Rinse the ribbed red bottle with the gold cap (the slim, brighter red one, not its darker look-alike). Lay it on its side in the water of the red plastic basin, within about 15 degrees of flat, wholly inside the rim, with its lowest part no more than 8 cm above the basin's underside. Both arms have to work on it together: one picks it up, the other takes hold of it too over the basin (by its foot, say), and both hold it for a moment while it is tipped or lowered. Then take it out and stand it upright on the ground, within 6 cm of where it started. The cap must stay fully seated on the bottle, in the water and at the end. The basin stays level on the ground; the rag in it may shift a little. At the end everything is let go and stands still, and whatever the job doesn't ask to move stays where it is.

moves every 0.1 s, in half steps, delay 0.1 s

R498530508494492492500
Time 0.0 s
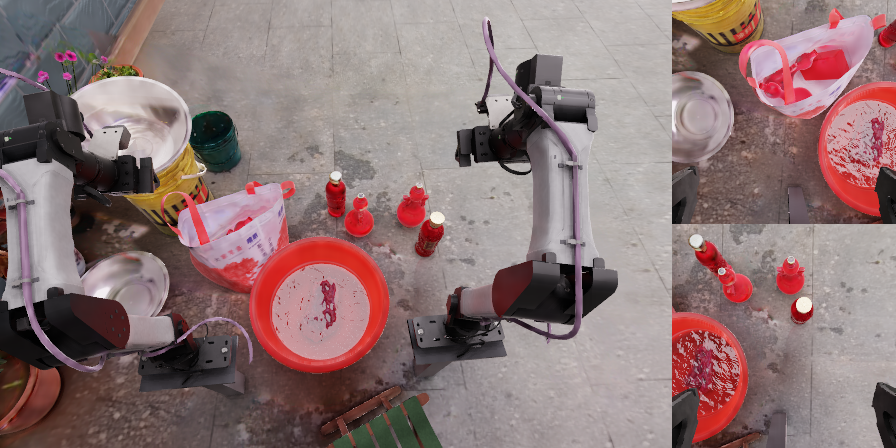C558 R569638379496587548600500508090 L393642365497589546600499509090

R495558515486484483500
R495564517485480481500
R495570524484476477500
R498572527487474473500
R498564522489476474500
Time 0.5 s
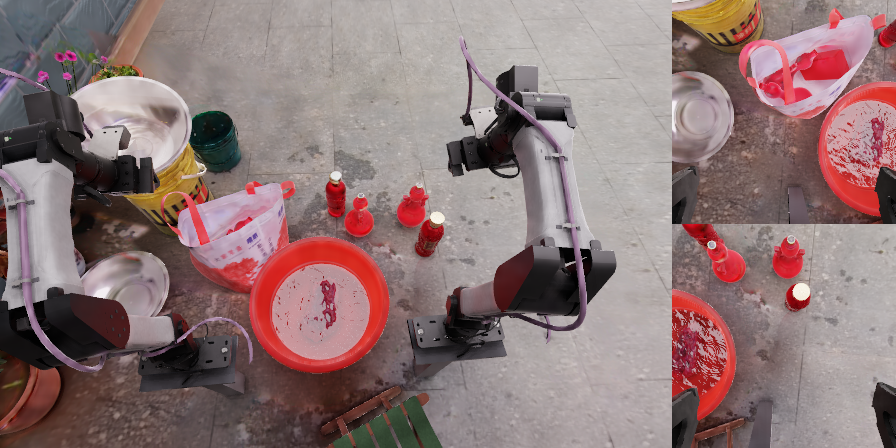C558 R568650381500592539598493519090 L393642365497589546600499509090

R497568524487474473500
R496570528486474471500
R497564524486476475500
R495572524485476473500
R497574524485474473500
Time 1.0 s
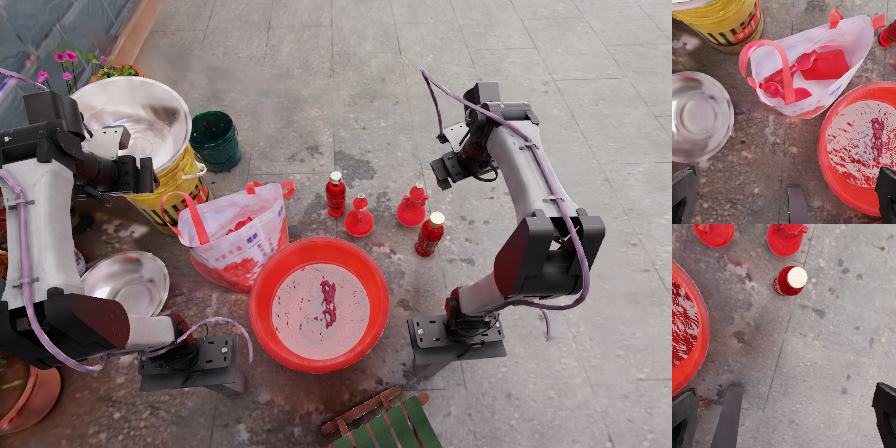C558 R566664385508595529592482534090 L393642365497589546600499509090

R496566520486476475500
R496570522485474475500
R496572522485474473500
R494566519486476475500
R494572519483474472500
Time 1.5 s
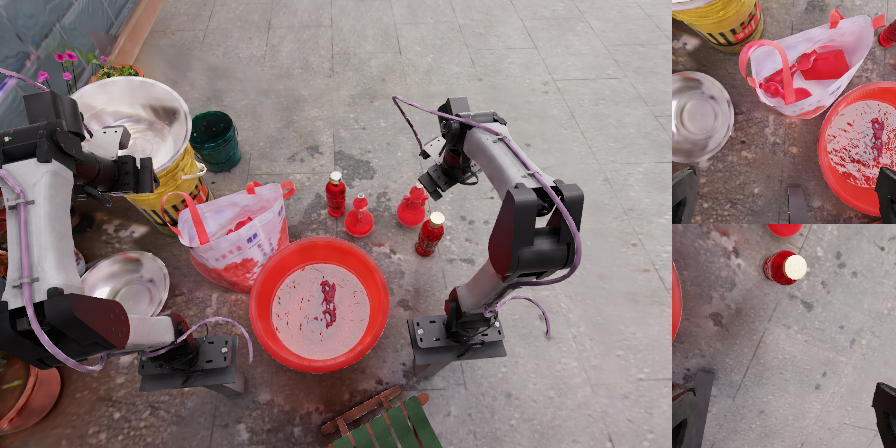C558 R564680389519596521581473552090 L393642365497589546600499509090

R494574519483474472500
R495566517485476475500
R495574515483474472500
R497576518481474472500
R498566514483476474500
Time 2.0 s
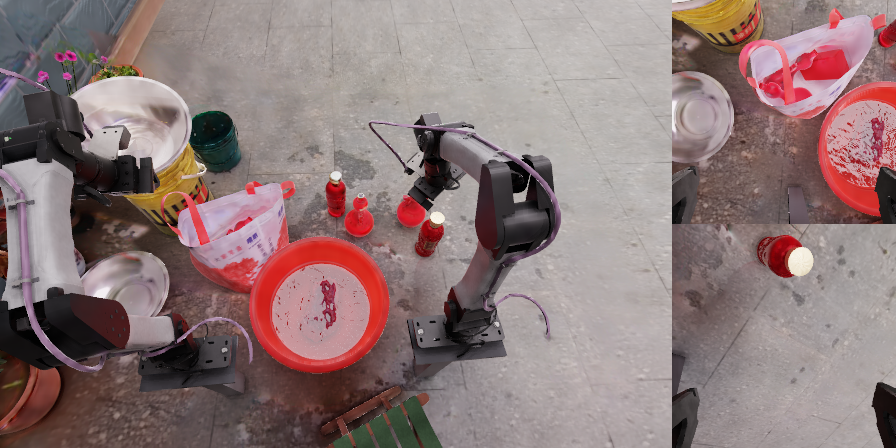C558 R562693393529594516569468564090 L393642365497589546600499509090

R498572514481474472500
R497572516482472470500
R498564514483474472500
R499570516479474471500
R500568523481474472500
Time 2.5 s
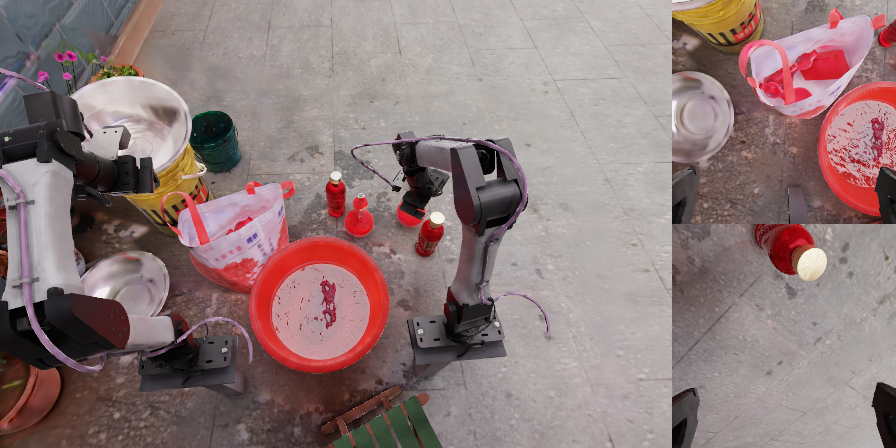C558 R560708396541591510554467578090 L393642365497589546600499509090

R500556523485476475500
R500562523483474472500
R500564523481472472500
R501558523483474472500
R503564520479472471500
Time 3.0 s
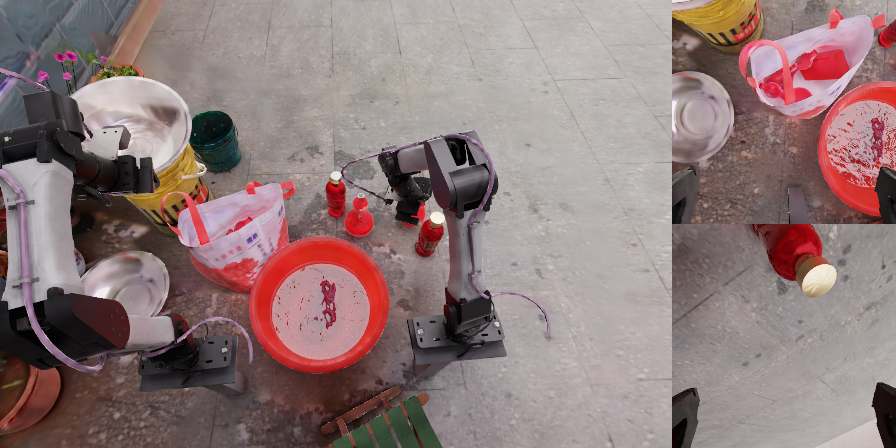C558 R559723401552585508537469587090 L393642365497589546600499509090

R505566518478472468500
R504556520481474472500
R508564517477472470500
R512566516476470468500
R512558516477474470500
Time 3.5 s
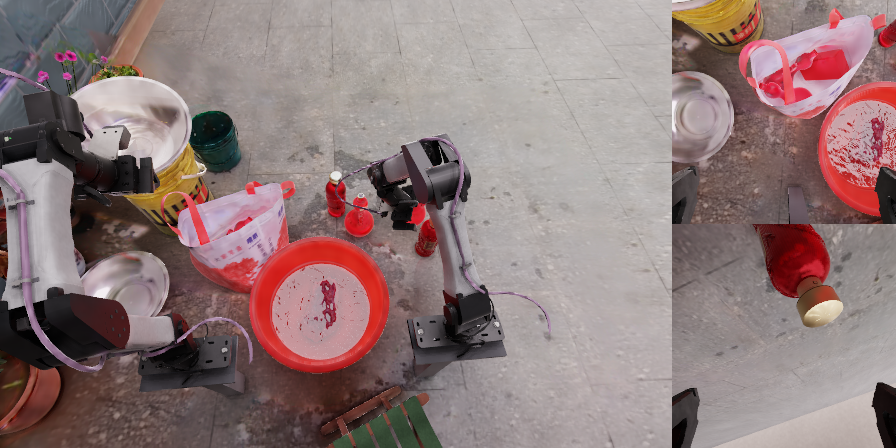C558 R559738406563577509518474595090 L393642365497589546600499509090

R513564512476472468500
R515566513474470467500
R514558515476474470500
R517564511474472467500
R520558510474472467500
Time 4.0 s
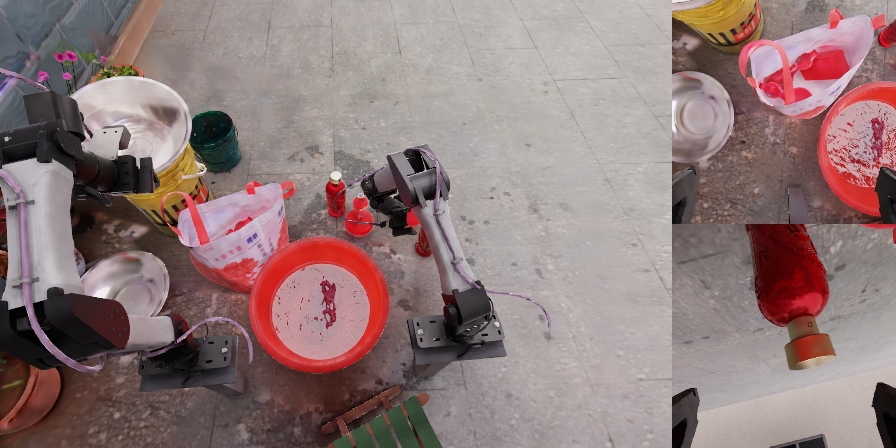C558 R560750410571569511504481598090 L393642365497589546600499509090

R520556510474472467500
R516536501478478475500
R517528499480482477500
R516522501482484478500
R516526503482484478500
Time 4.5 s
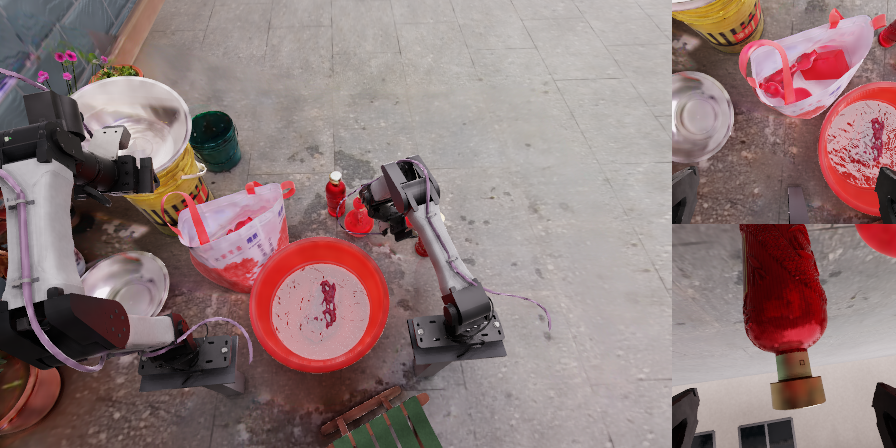C558 R561759414577562514491488599090 L393642365497589546600499509090

R519528493479486479500
R519526487479486479500
R518520489482488482500
R517516491484490483500
R517516492484490483500
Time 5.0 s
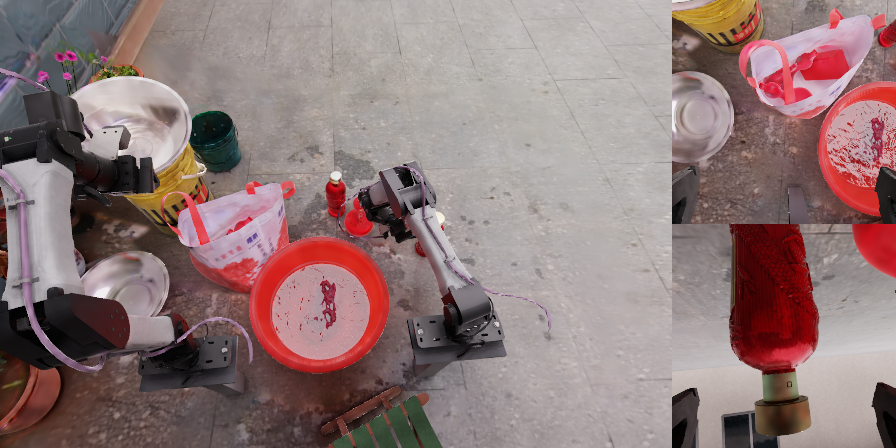C558 R562764415579559516485493599090 L393642365497589546600499509090

R517518492484490483500
R516514488484492485500
R515510484485494487500
R515506484487496488500
R515502484487496488500
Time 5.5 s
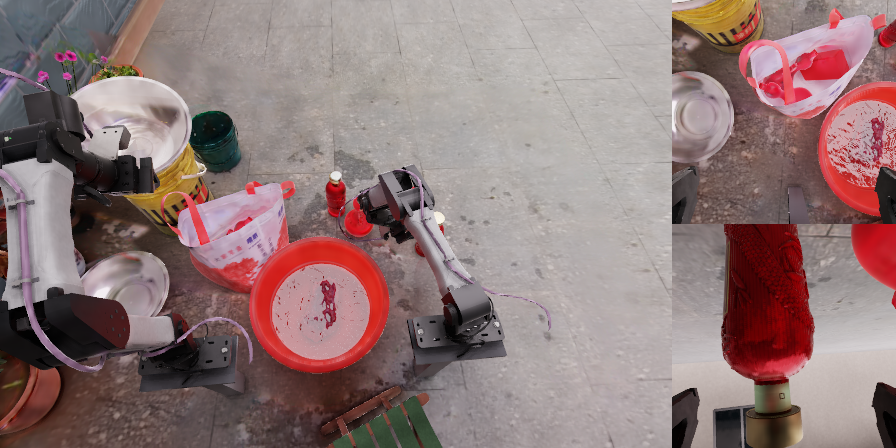C558 R562766417580557517482495598090 L393642365497589546600499509090

R513502485489496488500
R513504483487496488500
R511504483488498490500
R511502484490498493500
R505498489493498496500
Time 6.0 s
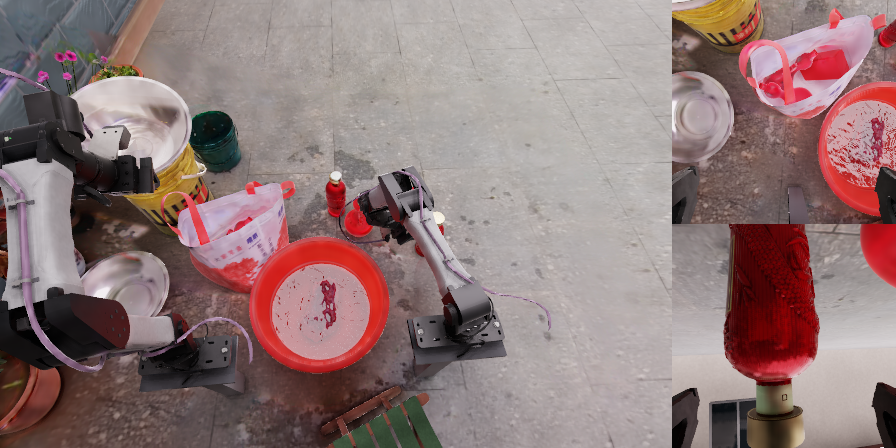C558 R564767415582554517481500598090 L393642365497589546600499509090

R503496497
R501498496
hold
hold
hold
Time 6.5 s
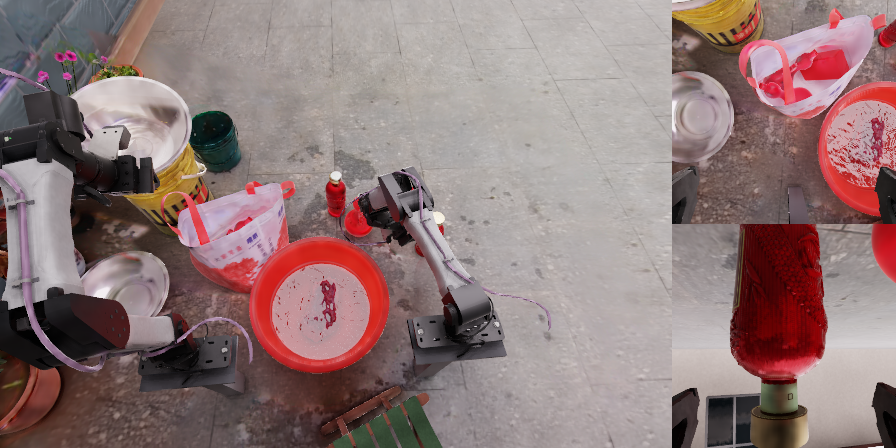C558 R564766414583554516480502598090 L393642365497589546600499509090

hold
R499498504
R499498504
R499498504
R496496505
R496496505
R496496505
R498496506
R498498506
R498496506
R496498505
R496498505
R520516510
R546534514
R543534511
R557548504500502500500
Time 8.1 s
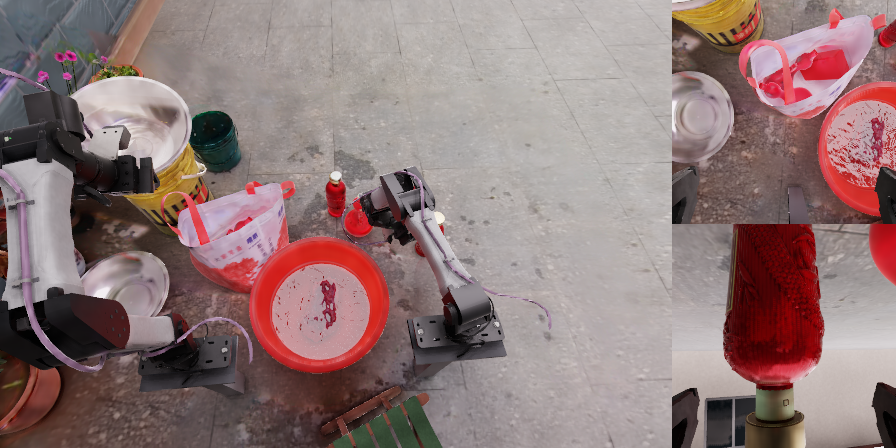C558 R569768418582555516481499598090 L393642365497589546600499509090

R557558498
R548560491
R545560488495498496500
R540552491
R537546494
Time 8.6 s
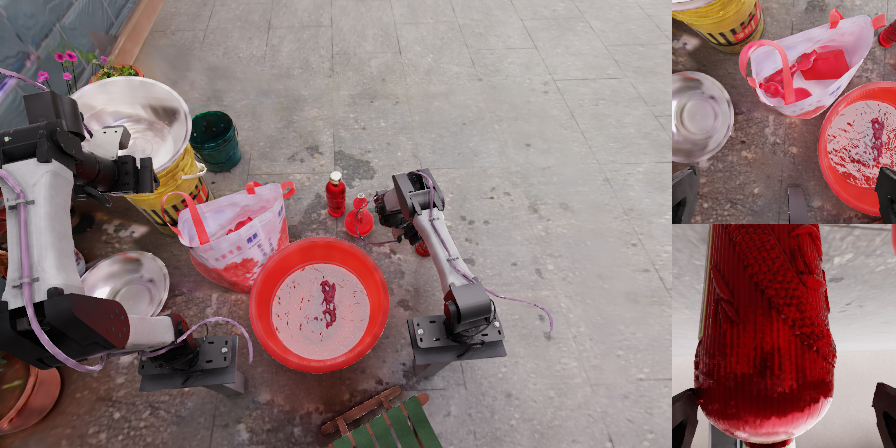C558 R576774418582555516481500598090 L393642365497589546600499509090

R528538496
R523534499
R520532502
R520532502
R522532502
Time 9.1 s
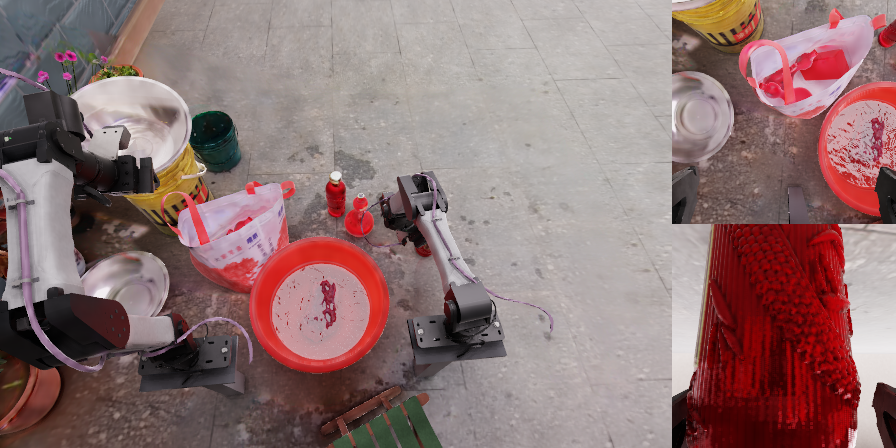C558 R580777418582555515480502598090 L393642365497589546600499509090

R518530501
R518530501
R516530501
R512528501
R510524501
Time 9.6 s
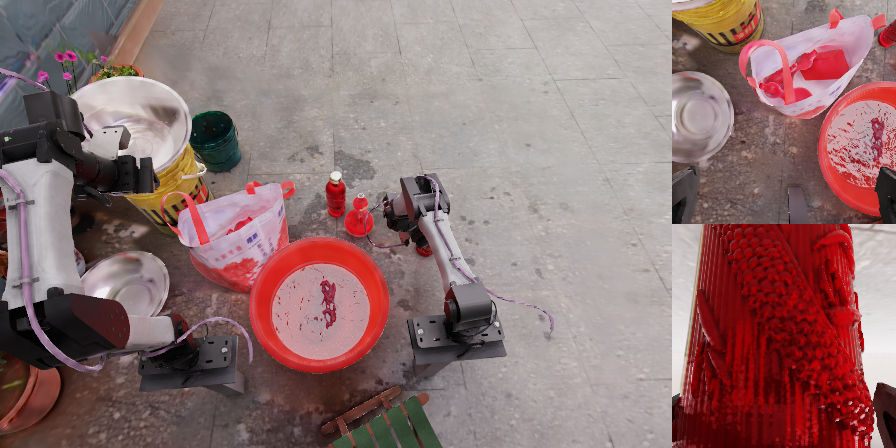C558 R583779419582555515480502598090 L393642365497589546600499509090

R506522500504500499460
R504520499506500500460
R502522501508500502460
R502522501508500502460
R502522499506500502460
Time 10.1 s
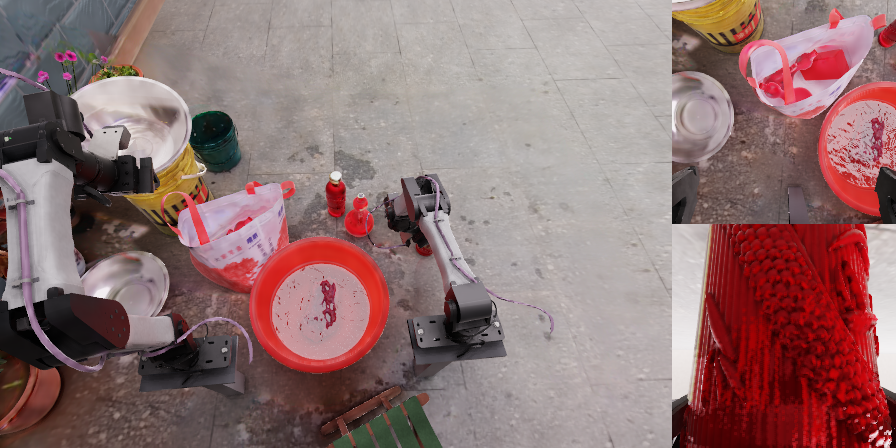C558 R584779419583553515480503598080 L393642365497589546600499509090

R501520498505502504490
R499520496503502505490
R499520496502502507490
R498520493502502507490
R498520493502502507490
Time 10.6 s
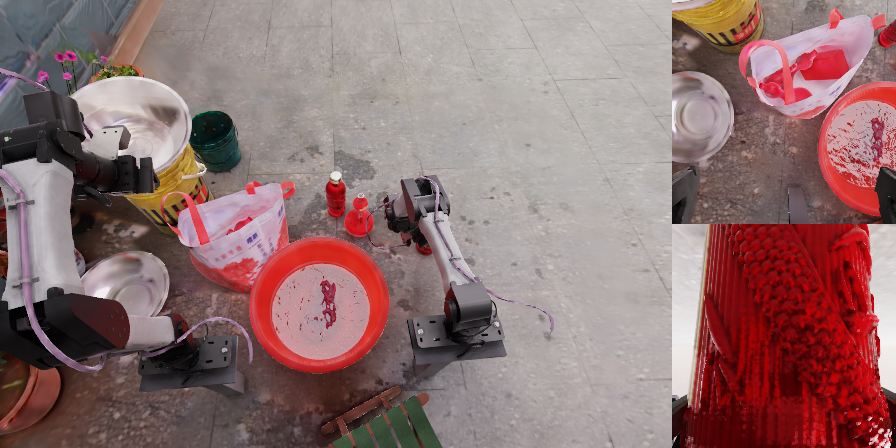C558 R584779419584551517479502598080 L393642365497589546600499509090

R498520493502502509490
R498520493502502509490
R498520493502502509490
R502490499502502501490
R508460502504502493490
R513432506504502487490
R513432506504504487490
R510404509501504490490
R507376511500504494490
R507358512500502494490
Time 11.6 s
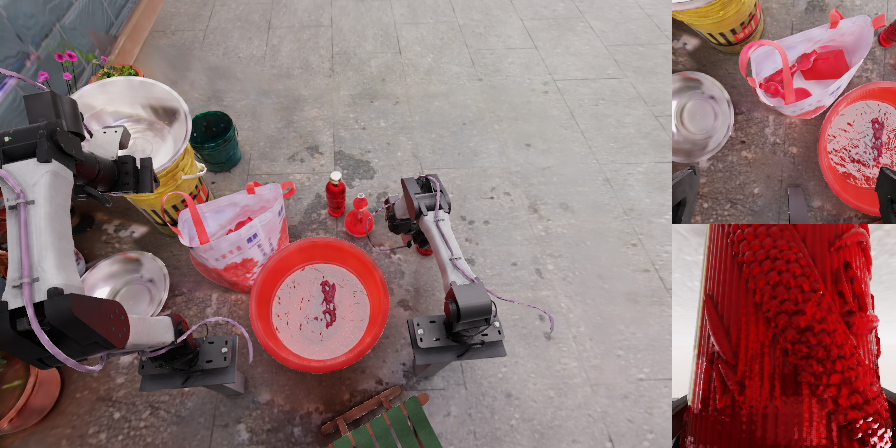C558 R584778414583554515480504598080 L393642365497589546600499509090

R495338524503502505490
R494354540510502501490
R484352533509502511490
R488378526507502506490
R478380498499502516490
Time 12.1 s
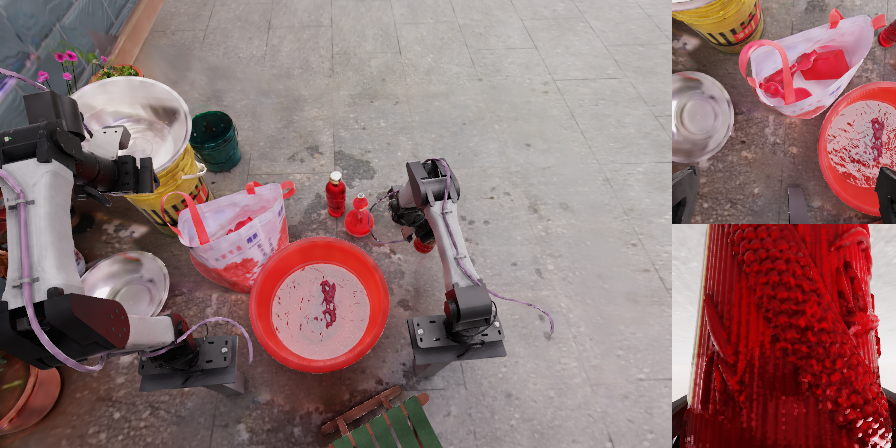C558 R581764415575564514480501598080 L393642365497589546600499509090

R468378488496502522490
R474386490497502518490
R470386495499502518490 L514526502501510498500
R464392496500502521490 L528554504502522499500
R460396486498502522490 L536568504502528499500
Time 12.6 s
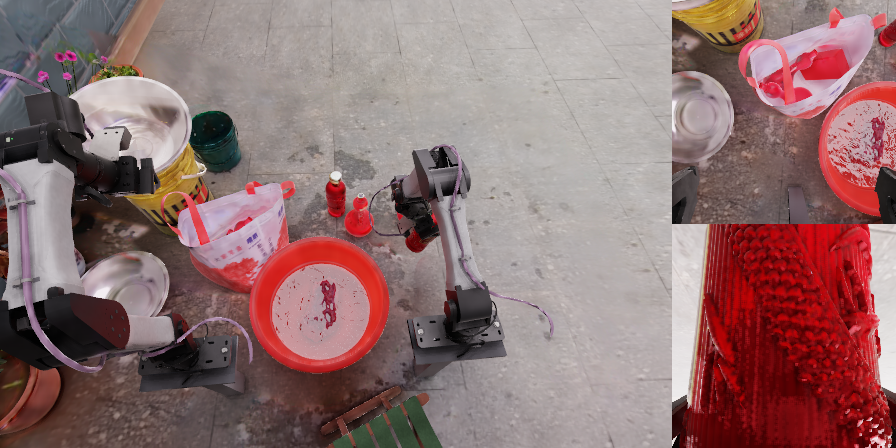C558 R576755410562578511482501598080 L394648364499590543600498505090

R454398478495502524490 L543566509509536498500
R447402474496500526490 L545558515513538498500
R446408472496500526490 L545558515515538498500
R443412467496500528490 L549560517516538496500
R441416468496502528490 L551560517516540496500
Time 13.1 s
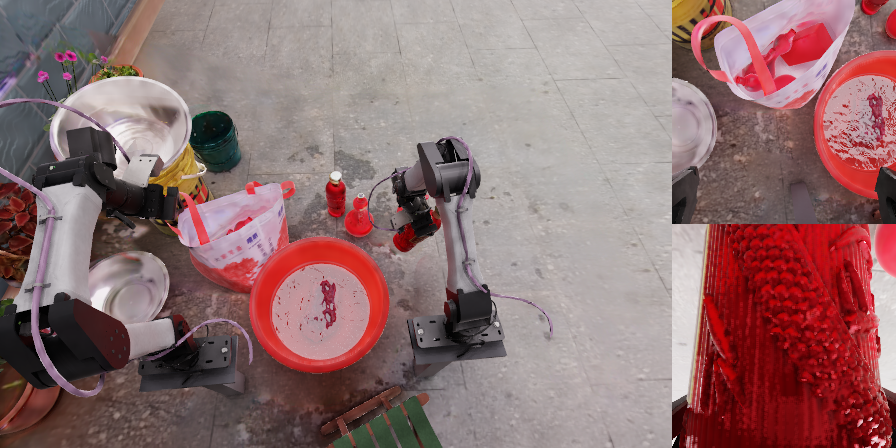C558 R567748405547588508482501598080 L401662363508590543599497487090

R437420465495502530490 L552560515516540496500
R434424462495502532490 L552560513516540496500
R429428458496502534490 L553562511516538496500
R427432458494504534490 L551560511516538496500
R424436455494504536490 L551562511516538496500
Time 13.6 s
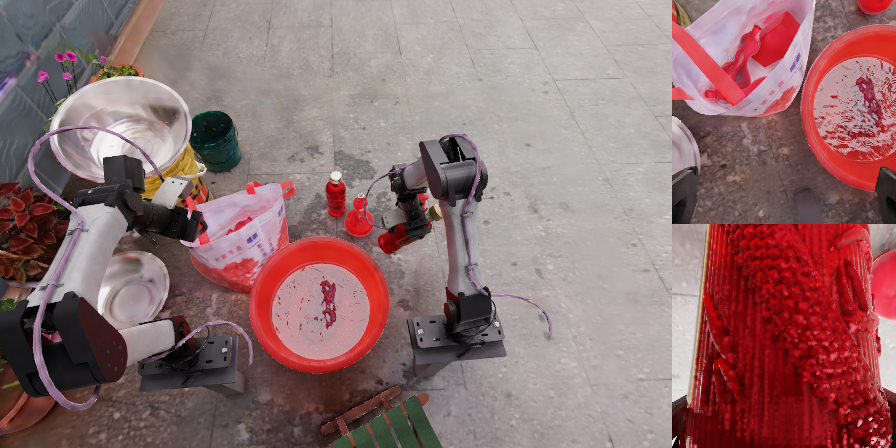C558 R555743398527596505483500598080 L410680362520589541593495464090

R419442455496504536490 L553562511516538494500
R418444453495504538490 L553562510514538494500
R414448454497504539490 L554566508514538494500
R408452458498504541490 L554568508512540493500
R405454462500504544490 L553568505512540493500
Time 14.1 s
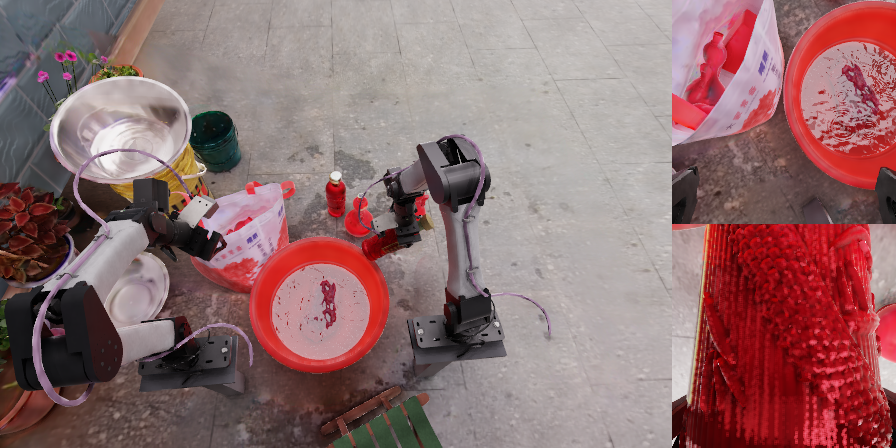C558 R543742389509600501484501599080 L419696360530588538583494445090

R399458462499504546490 L553566505512540493500
R393462460499504546490 L555566504514540494500
R390466461498504548490 L556566502515538492500
R387470460500504548490 L554564501515538492500
R384472462500506550490 L551562503515538492500
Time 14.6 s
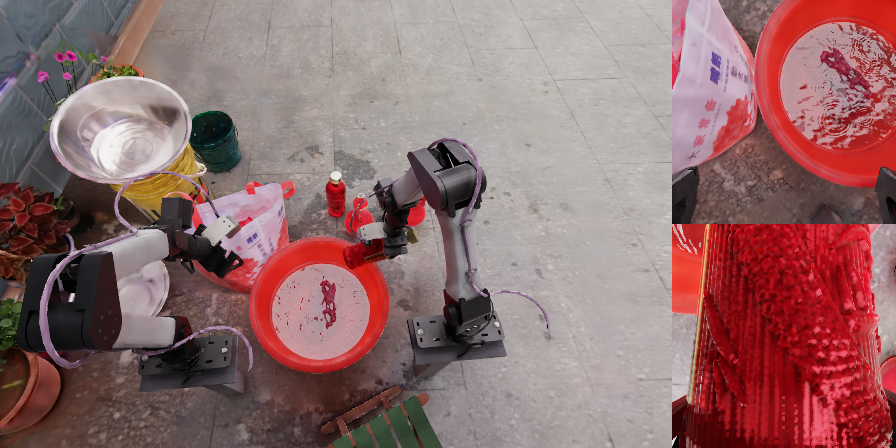C558 R531744381493600499484500599080 L426710358539587531571494430090

R383474465500506550490 L551560503515538492500
R402468479500504544490 L540536506515530492500
R401476481500504544490 L539536503513530491500
R399486476500504544490 L541540502513532491500
R392496464497504545490 L548556491509536490500
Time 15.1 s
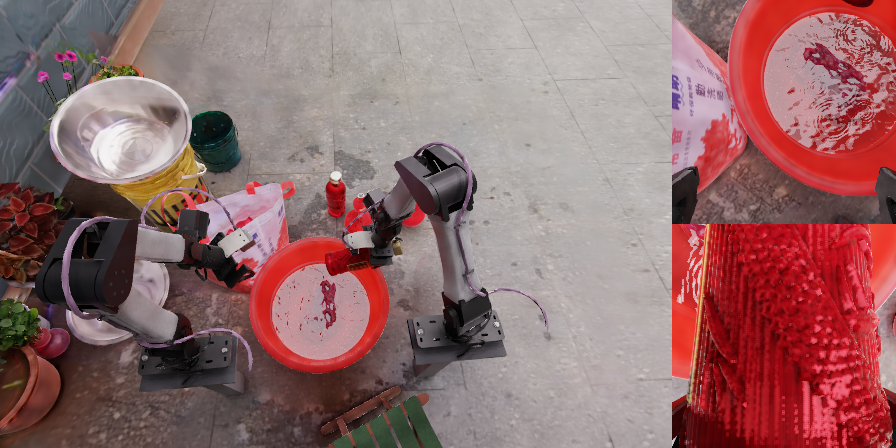C558 R518746376477597502487495599080 L432721358545585528558496418090

R409494463493502539490 L539542487507528492500
R409498461491502539490 L538536490509528490500
R406500466493502539490 L539536495511530491500
R393506466496502543490 L544552486509536490500
R407494470495500538490 L535538487507528492500
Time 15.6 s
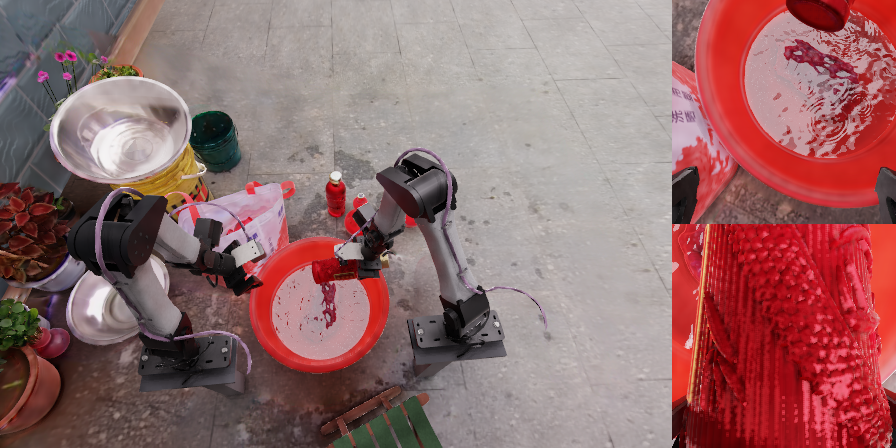C558 R507754368467594501489495599080 L438733355550584520543495410090

R408496467493500538490 L535532494509530490500
R407500468493502538490 L535530500512532489500
R403508467493502538490 L538540492507534490500
R413498470492500533490 L533532487505528491500
R415490477492500533490 L529522488505526491500
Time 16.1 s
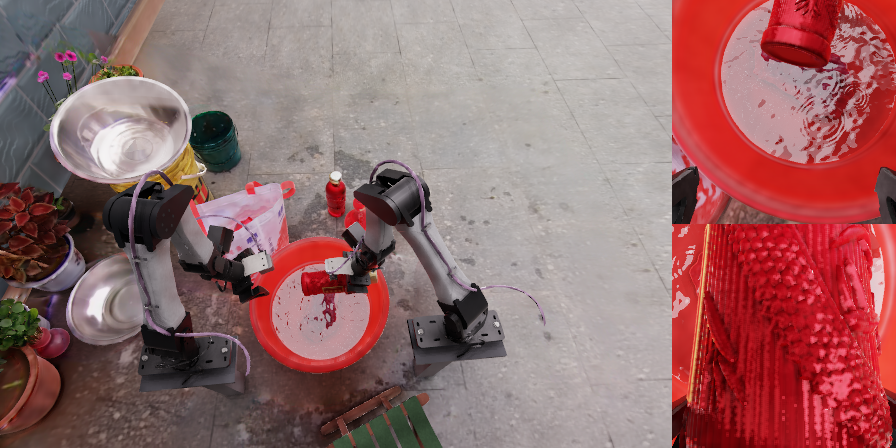C558 R500764359462592498490498599080 L442741353554583513528497404090

R415480490496500534490 L526518489505524489500
R414480495499500533490 L524518488503522490500
R419478493497498530490 L522518483500520492500
R426476491496498528490 L520514481498518491500
R431472492496498528490 L518510482498516491500
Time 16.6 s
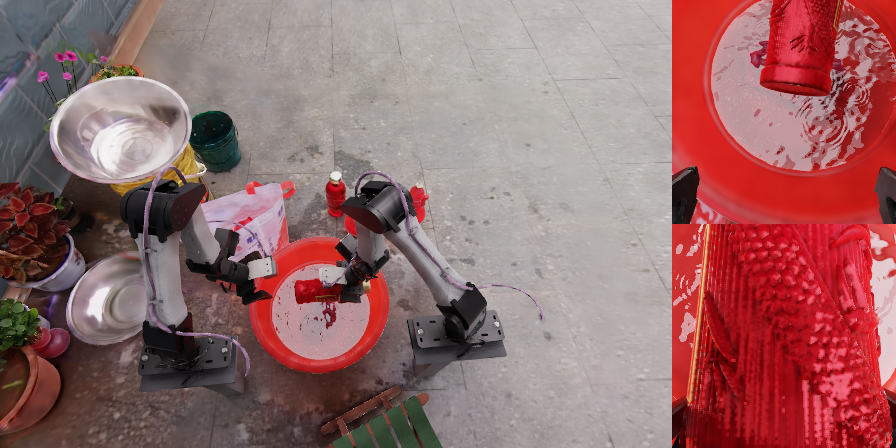C558 R495769356459591498492498600080 L444745353556582511518501402090

R435472493496498528490 L518510480498514491500
R437470494496496526490 L516508480496514493500
R437470496496496526490 L517510478496512493500
R435470495496496526490 L516510480496512493500
R438466498498496527490 L515508477494510492500
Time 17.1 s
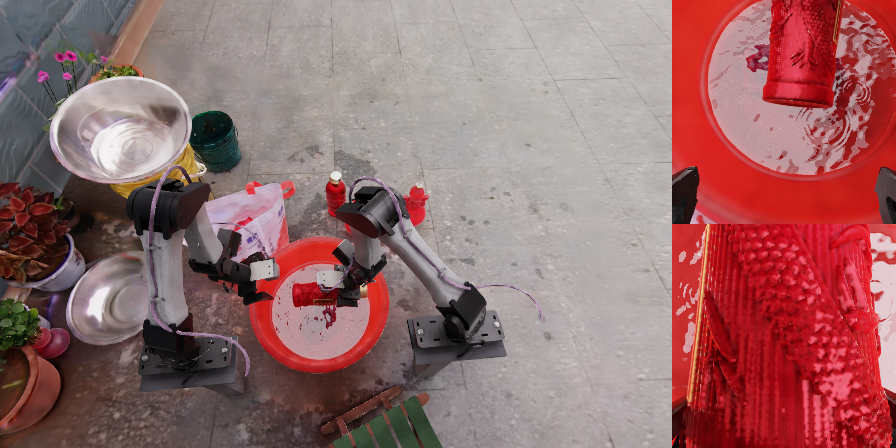C558 R493771355458591498494499600080 L445747353557582509513502401090

R442462500498494527490 L513504479494508492500
R446460501499494525490 L512500481494506492500
R448458501497494524490 L512500481494506492500
R448458501497494524490 L512500481493506494500
R448460501497494524490 L509500482493504494500
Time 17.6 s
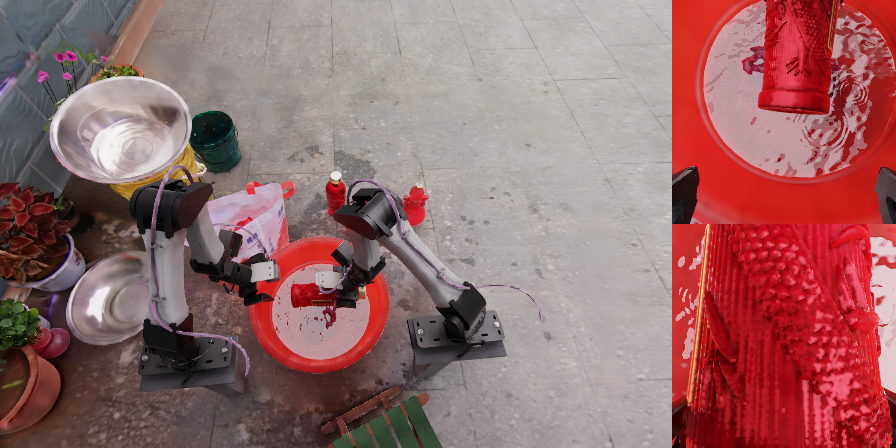C558 R492772354457590498494499600080 L446748352558581508511502401090

R449460502498494522490 L506500487495504496500
R456464502498494520490 L503502490
R463468504499496516490 L500502494
R472472509500498513490 L499502496
R483480509502498507490
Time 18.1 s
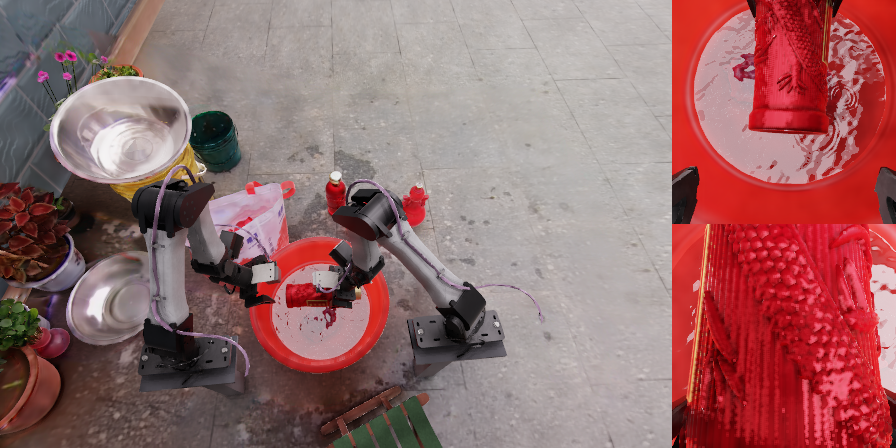C558 R487768353450586495492501600080 L447748351560580505509499400090

R491488508
hold
R504504499
R507506498
R505504497
R505504497 L515524505
R505504497 L533548510
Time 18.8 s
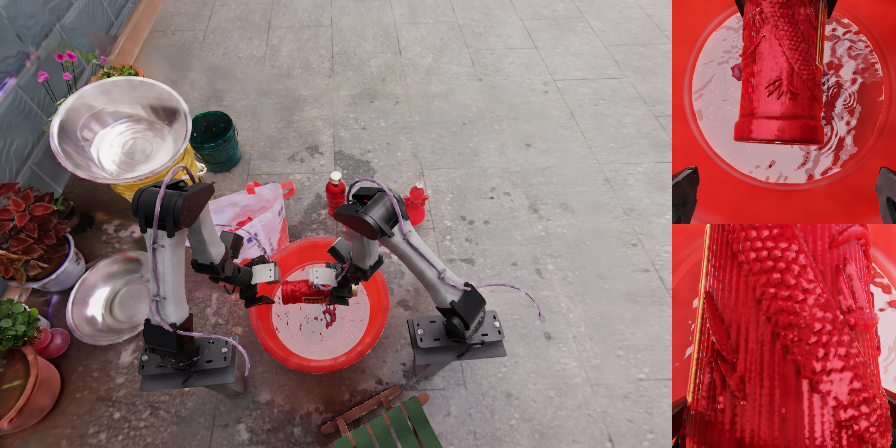C558 R485766355447585496492500600080 L448748350560580504508499400090

R505504497 L533548514
R504504499 L537548523506494500500
R504504499 L540550533508492500500
R504504501 L532544532508492500500
R502502501 L529540529508492502500
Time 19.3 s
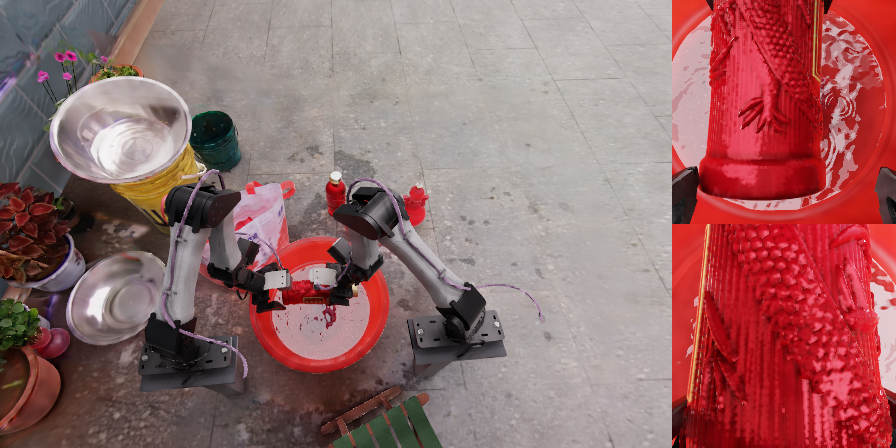C558 R486767354448586495492501600080 L456760350561579500505496400090

L524536526508490502500
L520532523505492504500
L517526520505492504500
L508514521506492502500
L503510520506492502500
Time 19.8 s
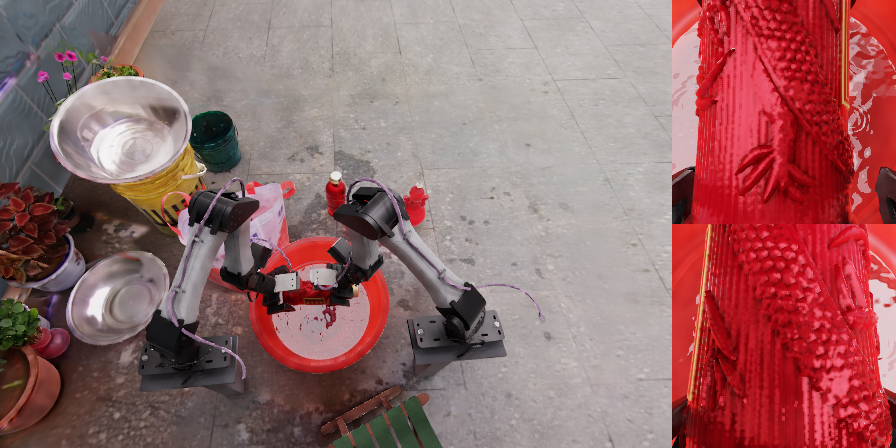C558 R486767354449586495492501600080 L461766351561579501506497400090

L497506516505494504474
L497502516505494504474
L499500512505494504486
R501500504 L499500510504496501491
R499500504 L499500512504496501491
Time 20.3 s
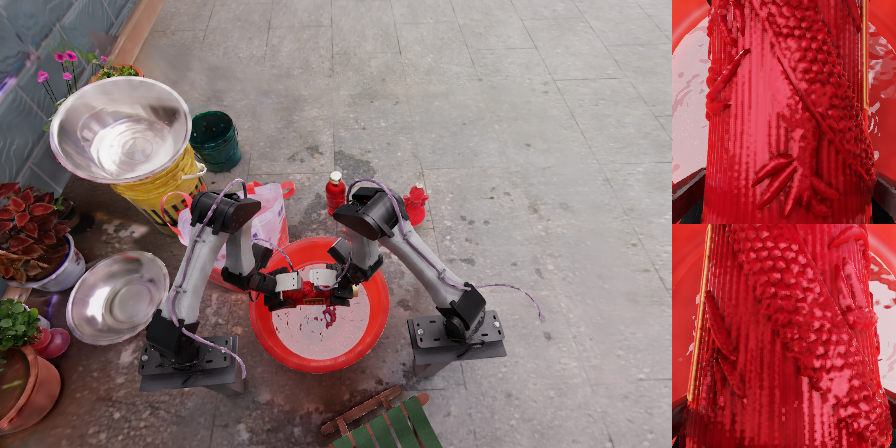C558 R486767354449586495491500600080 L461767352560580502507498400074

L500500513504496501491
R503530503 L503530509
R507560504 L506560508
R510586503 L510584507
R508594500 L510590507
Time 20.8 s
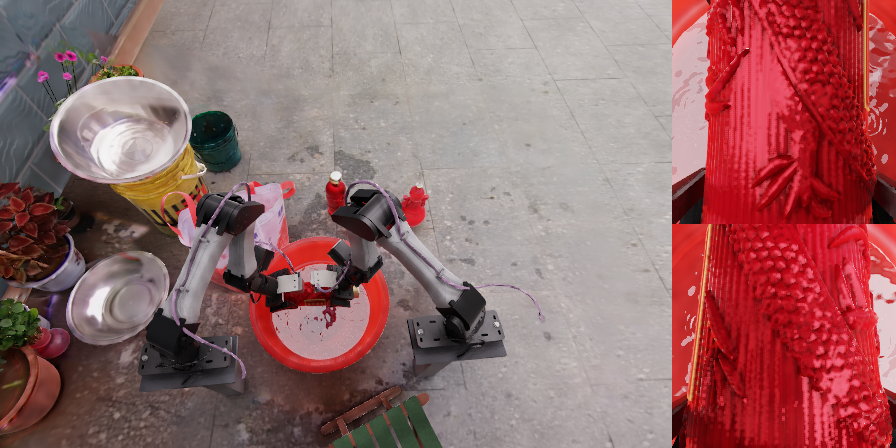C558 R487776354450587496491500600080 L462776352560580503507499400074

R508586502 L510582509
R508574502 L508570509
R506560502 L508556509
R506550500 L506544508
R505540497496502505490 L507536506
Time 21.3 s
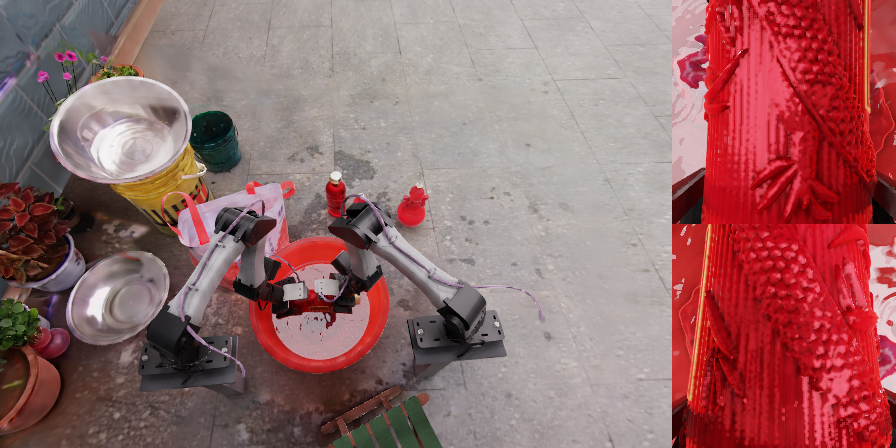C558 R488789355450587497490498600080 L463789353560580504507500400074

R504534495496502505490 L505530504
R504530493496502505490 L504524501
R504526495496502505490 L503520503
R502518494496502505490 L501514502
R504518495494502505490 L503514503
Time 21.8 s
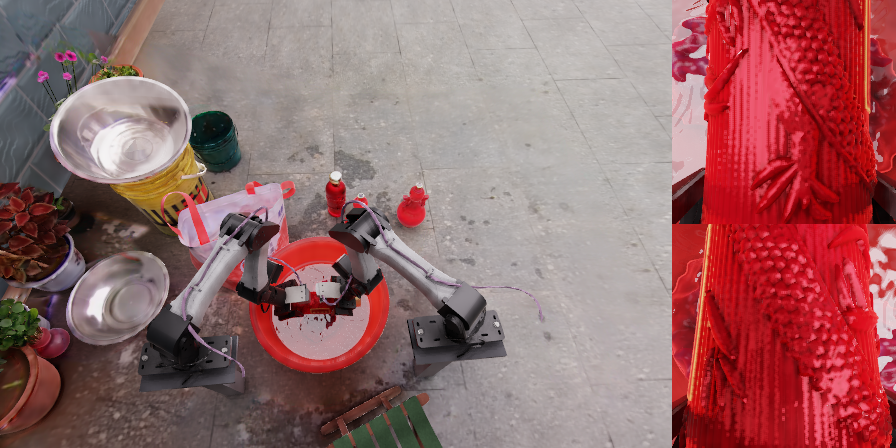C558 R489793355450586497491498600080 L464794353560580505507500400074

R504518495494502505490 L503514503
R504522495494502505490 L504518501
R504520493494502505490 L504514501
R502514492494502505490 L504510501
R502510492494502505490 L502506501
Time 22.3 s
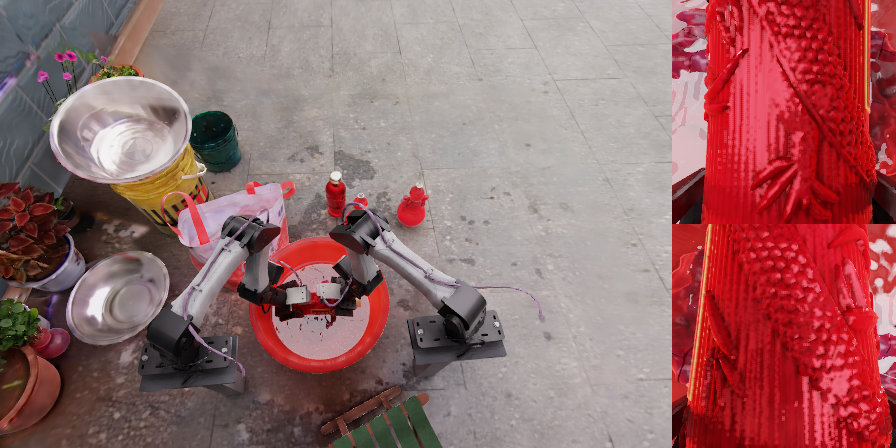C558 R489795355450586497490498600080 L464796353560580505507501400074

R502510492494502505490 L502504501
R502510492494502505490 L502504501
R502508492494502505490 L502504501
R502508492494502505490
R502506492
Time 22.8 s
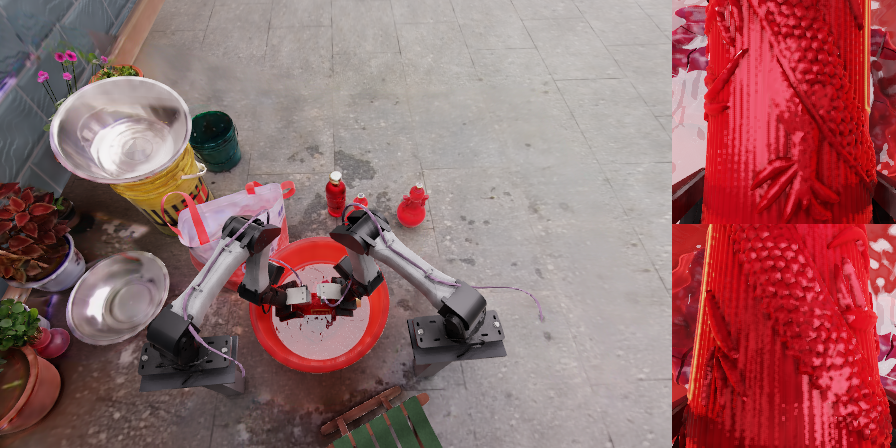C558 R489796355448585497490498600080 L464796353560580505507500400074

R502504494
R502504492
R502504494
R502504494
R502502494 L501498502498496499516
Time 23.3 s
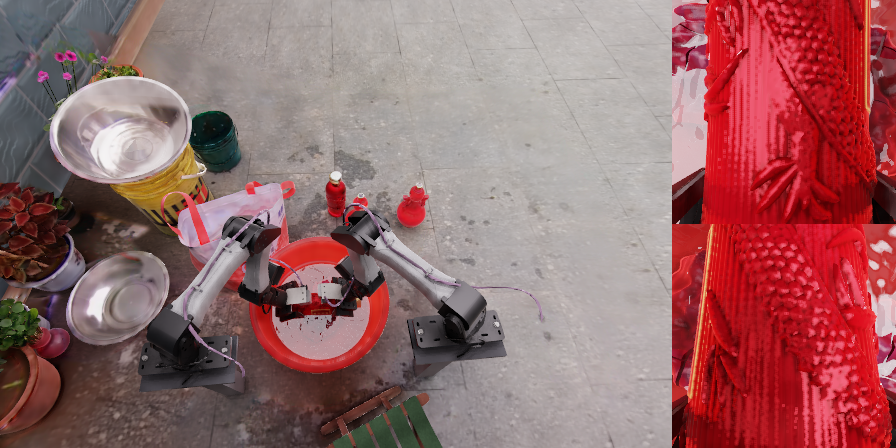C558 R489796355447585496490498600080 L464797353559580505508500400074

R502500494 L501496502498496499516
R504500493 L500494500500500500512
R511500491500498494490 L498494499
R516498488500496494490 L478470496504506501500
R517496486500494492490 L462446495504506501500
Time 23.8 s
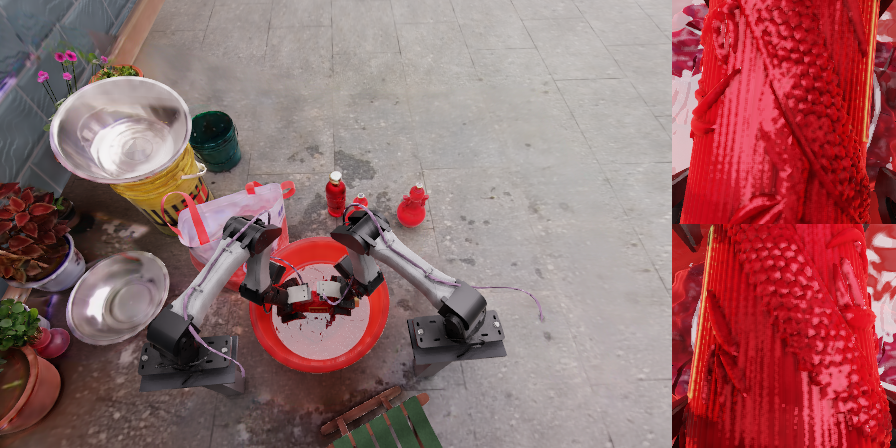C558 R487796356445583497494500600080 L465796354560580505512498401089

R518494489500494492490 L448426493504506501500
R527458487499494489490 L440400499506508500500
R534420485500492487490 L443382502507512498500
R542378492497486489490 L449364504510514495500
R540356506497482491490 L455356505510516495500
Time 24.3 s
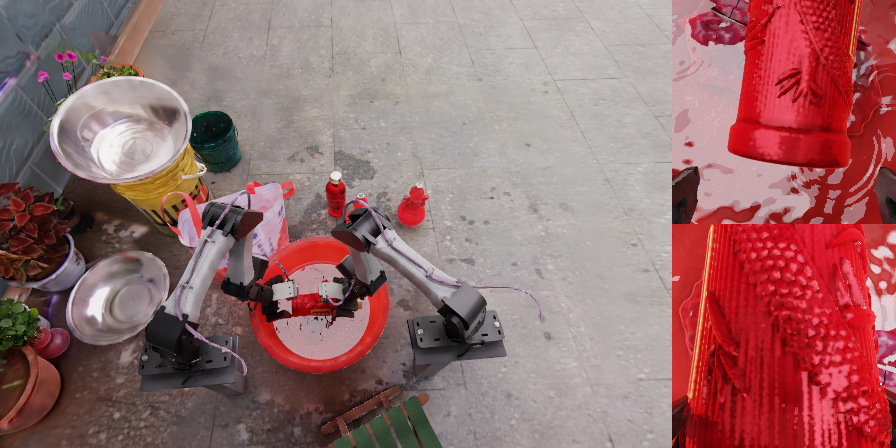C558 R492788351448585492493505600080 L452779352557582506516496401090

R538352532500482494490 L461356499508518494500
R544356540498482493490 L465358490506518495500
R564374538494482486490 L472358483501516496500
R584390527486480477490 L476358476499516496500
R594418507481478472490 L486404471497514497500
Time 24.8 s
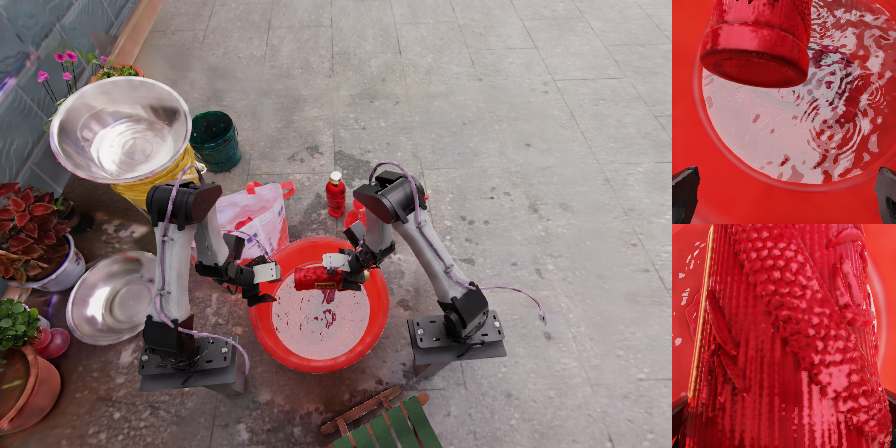C558 R497760369448586498493498600080 L445750355558581510515502401090

R593438494478478468490 L493452467493514496500
R587448488480478469490 L499490462490512497500
R570462475481480472490 L498498466492512498500
R573460480484480470490 L500496477497512495500
R578458492484480468490 L499494481499510496500
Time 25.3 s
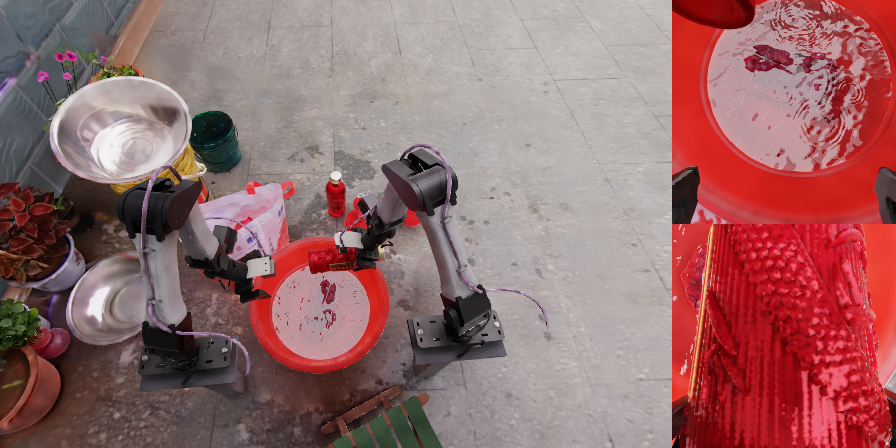C558 R508751377458591493490503599080 L444744353558581507512500401090

R588452505485482466490 L502494486501508496500
R577456502488484471490 L501496490501506498500
R582458499489484467490 L501496498
R585460494485480464490 L501496504
R596460493483480459490 L500496506
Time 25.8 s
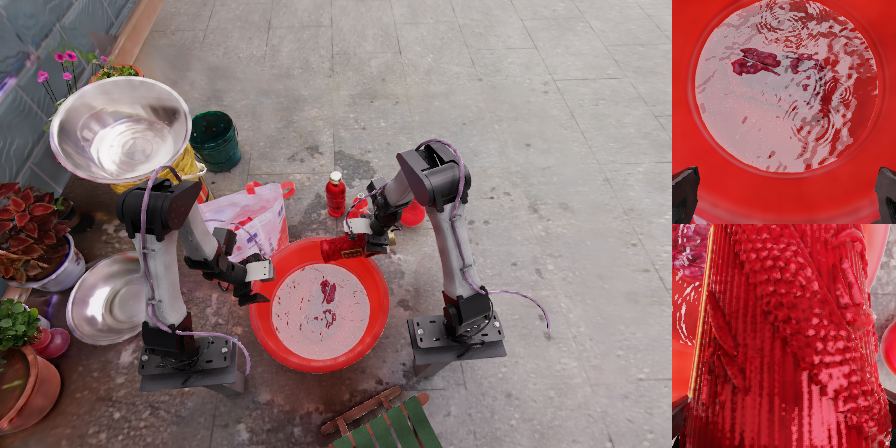C558 R518747388469595495489502599080 L444744350559580503508498400090

R582464483481482465490 L500496508
R592470483482482461490 L500496508
R598474479479482456490 L500496508
R607476484479480452490 L500496506
R590482470476482460490 L500498506
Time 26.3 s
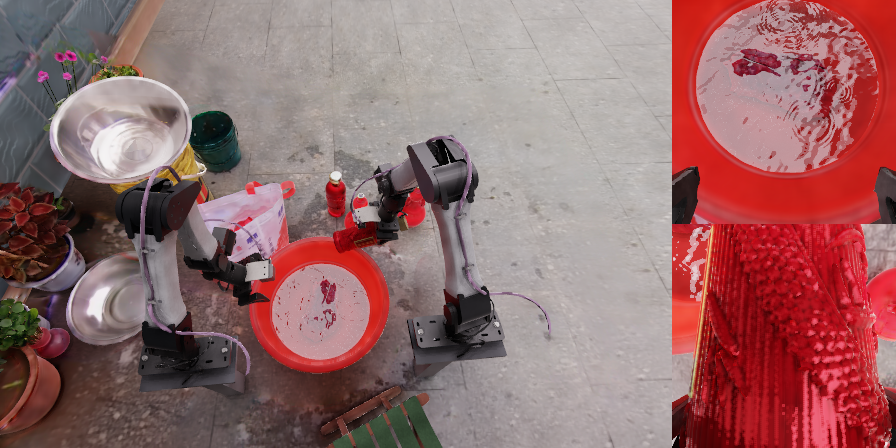C558 R528743398484599498487500599080 L444743351560580504508499400090

R599492469476482455490
R607502461473482450490
R611506458470480447490
R620508462471482443490
R624504470472482440490
